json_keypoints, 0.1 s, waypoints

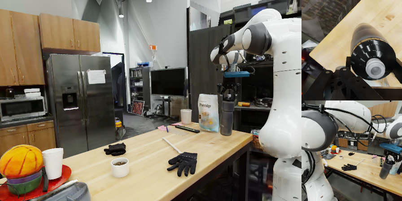R 426 -405 269, 1 0 -100, 67 74 1, 65. Camera -125 661 432, 78 -62 -14, -63 -78 -4
{"arm": {"points": [424.6, -404.4, 389.2, 397.9, -436.4, 268.9, 454.7, -373.3, 269.5]}}

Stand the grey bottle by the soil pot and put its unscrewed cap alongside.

{"arm": {"points": [427.2, -403.7, 400.9, 411.8, -419.9, 281.0, 441.2, -387.0, 280.9]}}
